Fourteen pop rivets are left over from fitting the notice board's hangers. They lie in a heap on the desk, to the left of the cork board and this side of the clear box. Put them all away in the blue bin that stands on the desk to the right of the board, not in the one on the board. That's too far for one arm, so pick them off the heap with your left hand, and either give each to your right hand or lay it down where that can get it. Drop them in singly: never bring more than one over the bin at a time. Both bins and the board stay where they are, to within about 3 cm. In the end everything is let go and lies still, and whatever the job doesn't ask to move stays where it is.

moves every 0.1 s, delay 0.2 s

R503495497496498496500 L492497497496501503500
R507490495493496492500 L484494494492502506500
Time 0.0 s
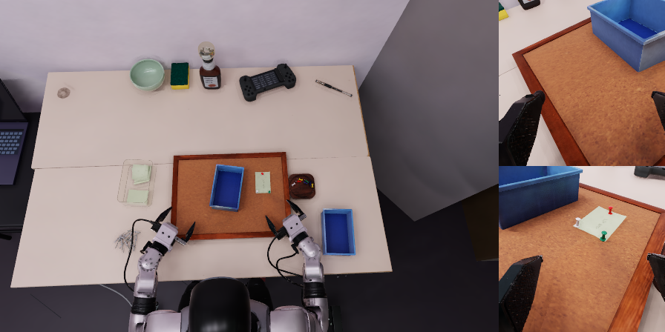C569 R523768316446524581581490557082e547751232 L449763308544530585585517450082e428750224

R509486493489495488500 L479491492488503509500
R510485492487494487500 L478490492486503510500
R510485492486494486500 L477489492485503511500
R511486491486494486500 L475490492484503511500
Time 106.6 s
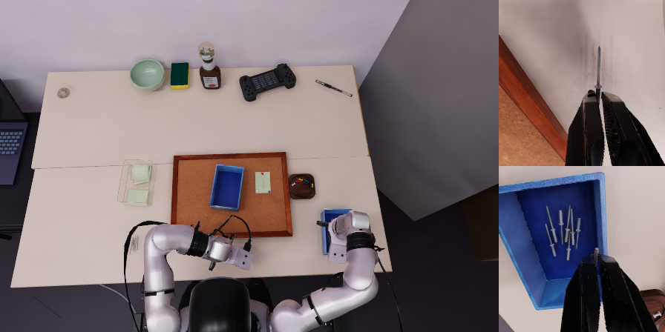C569 R565763292499600501401499517004e561695258 L482774277498600498465497406004e451703281

R510524501500521500496 L507511500500515499497
R507520501500519499496 L505508498499515499497
R505511500500512499514 L503503497499510499514
R504505499500506499512 L503501497499506499510
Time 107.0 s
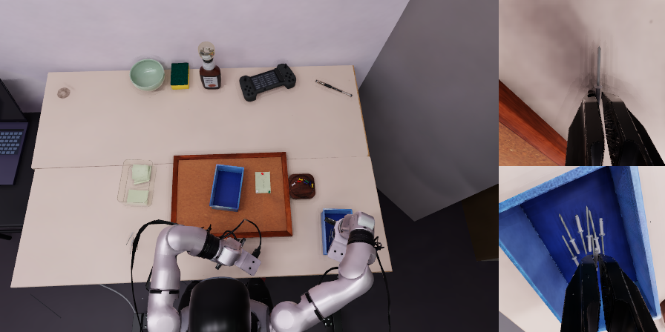C569 R570770293499600500408500540004e561699261 L486779278498600499449498414004e457705281

R504491498499496498508 L500492497499496499506
R504479496499489498500 L497484498500489499500
R496475492498482498500 L485480499499482499500
R486477490497479498500 L475481500499480499500
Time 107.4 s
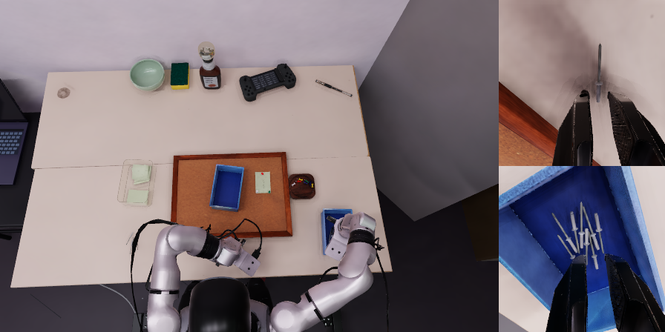C569 R570769295499600502410498544015e561699261 L486778278499600499448499415014e455704281

R474488489497478498500 L468486501499479499500
R467497488497477498500 L467490499498479499500
R467502489498479498500 L465493500498482500500
R469502493499482499500 L465494501498484500500
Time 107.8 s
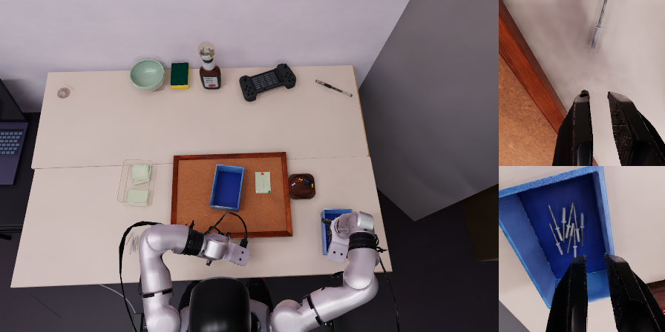C569 R564761292500600501402499520015e562695257 L476772281499600500473500404014e445701280

R473502495499485500500 L466496501498487499500
R468502494499485500500 L465498501498487499500
R463502493500485500500 L466499503498488499500
R459502493500485500500 L466500503498488499500
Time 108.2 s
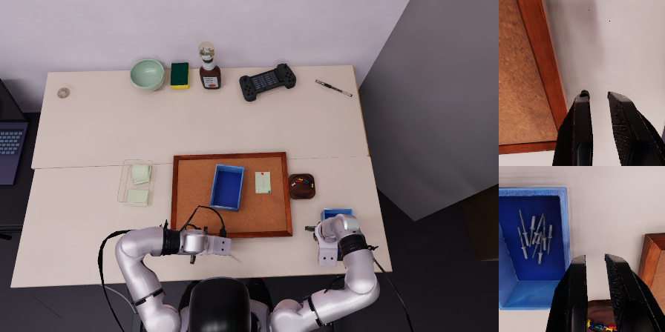C569 R552762289500600500400500497015e561693256 L461769283499600500498500400014e431698274

R459504492499485500500 L465501503499487499500
R458505492499485500500 L465501504499487499500
R460505492499485500500 L465501505499487499500
R460505492500486500500 L465501507499487500500
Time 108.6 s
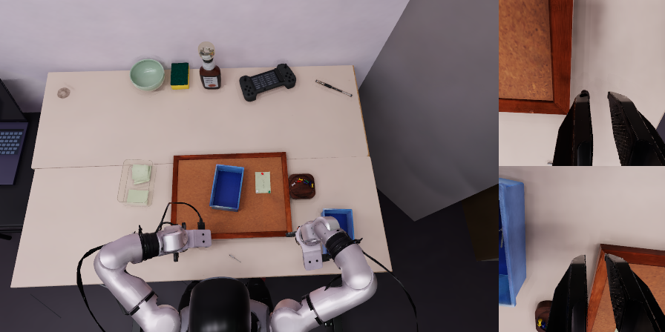C569 R539762287500600500402501480015e560693259 L449769285499600499514499401014e422697268

R459506493500486500500 L464501507499486500500
R459506493500486501500 L464501507499487500500
R460506492500486501500 L468501506500486499500
R461506492500486500500 L472502505500486499500
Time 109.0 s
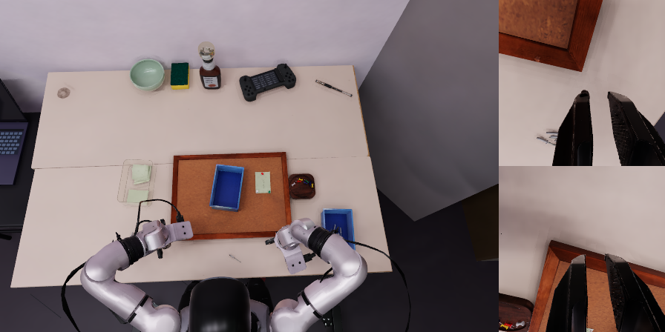C569 R525764285501600501408501461015e554692266 L435768287500600498532499405014e417696261

R461506492499486500500 L475501505500486499500
R462506492499484500500 L471501506500483500500
R462505493499482501500 L467500507500480500500
R476504497500489501500 L477501505499486500500
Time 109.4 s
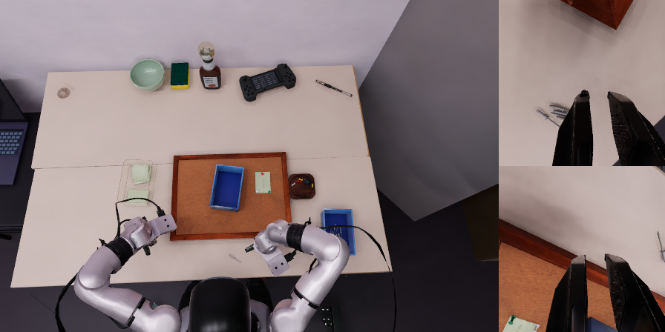C569 R508766281501600500419501441015e543693275 L423768289500600499552499414014e414696258

R478503497500490501500 L480500505500487499500
R478504497500489500500 L481501504500487499500
R476504496500487500500 L480501504500487499500
R486502499501492500500 L486501503500491499500
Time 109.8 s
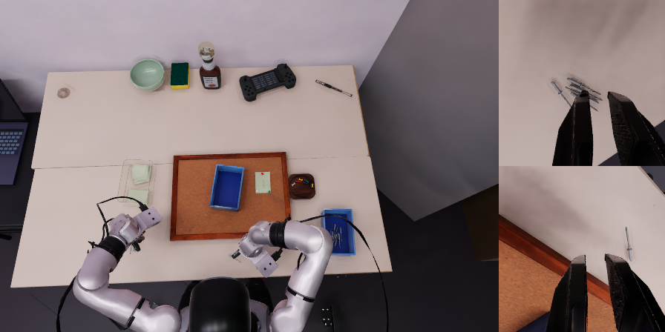C569 R500767280500600500428500430015e536694279 L415768291499600499565500424014e413697257

R488502500501494500500 L489501503500494499500
R489502500501494500500 L491501503499495499500
R488502500500494500500 L491501503499495499500
R490501500500495500500 L492502502500496499500
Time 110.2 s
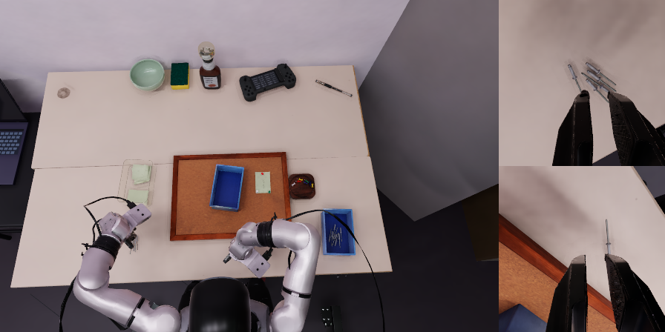C569 R494768278500600500436500423015e529695281 L409768292499600499574500432014e413698257

R491501500501496500500 L492502501500496499500
R491501500501496500500 L493501502500496499500
R491501500501496501500 L493501502500496500500
R492501501501497501500 L495502502
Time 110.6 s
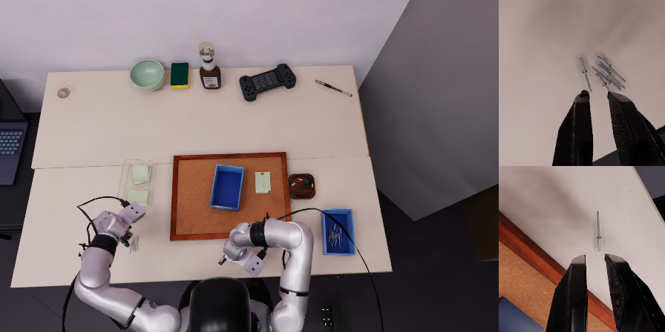C569 R491768278501600500441500419015e526695281 L406768293500600499578499437014e413698257

R495501501 L498502501
R498501501
L501502500
L501502500
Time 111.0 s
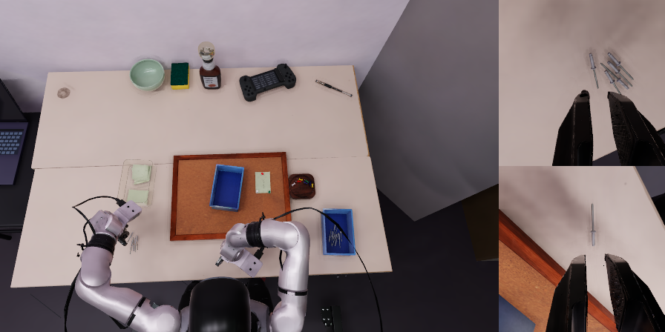C569 R489768278500600500443500418015e524695281 L404768293500600500579500439014e413699258

L501502500
hold
hold
hold
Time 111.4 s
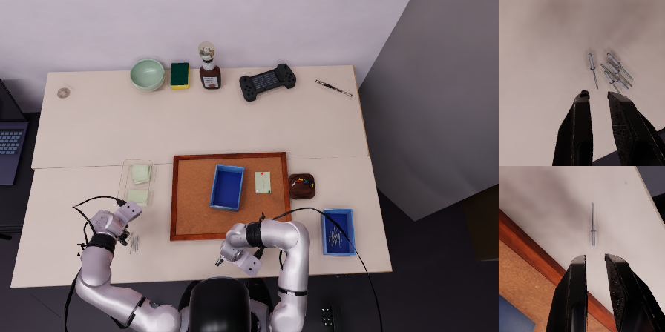C569 R489768278500600501443500418015e524695281 L404768293500600499579499439014e413699258

hold
hold
R497511500499498500500 L502511503500492500500
R494522501499496500500 L503521506500484500500
R494527503500496499500 L504526508500480499500
